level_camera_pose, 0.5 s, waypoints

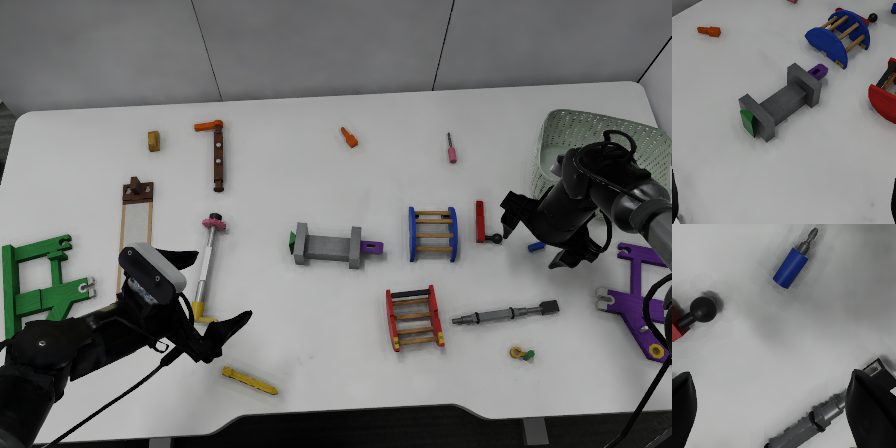R 281 778 334, -4 100 0, 79 4 -61, 71. L -163 659 228, 59 60 54, 68 0 -73, 100. Camera 861, -2 90 43, 100 2 0
R570694333496600500579504439071 L459665307559560554568500427100

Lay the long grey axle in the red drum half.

R586697319462592488532501405058
